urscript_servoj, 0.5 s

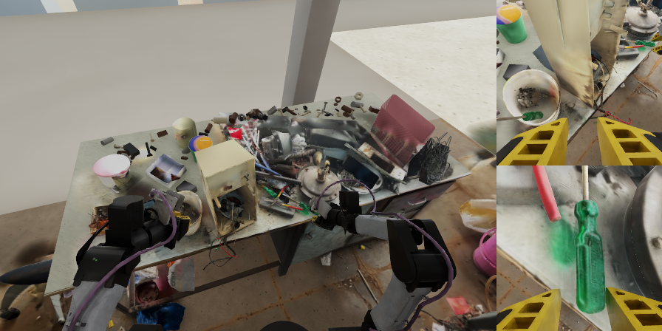R joints -1 107 51 4 -21 -56, 424 -256 17, 58 35 -74, 77 -53 35, 36. L joints -5 54 61 -45 23 12, 272 225 273, 69 -44 -58, -49 -87 7, 24. Camera -61 63 856, 67 -4 -74, -4 -100 2
servoj([-0.0125, 1.8666, 0.8873, 0.0701, -0.3627, -0.9755]) # right
rq_move(158) # right
servoj([-0.0800, 0.9502, 1.0577, -0.7908, 0.3934, 0.2106]) # left
rq_move(191) # left

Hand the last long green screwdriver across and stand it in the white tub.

servoj([0.0078, 1.8787, 0.9280, 0.0665, -0.3497, -0.9714]) # right
rq_move(160) # right
servoj([-0.0804, 0.9502, 1.0574, -0.7891, 0.3930, 0.2105]) # left
rq_move(190) # left
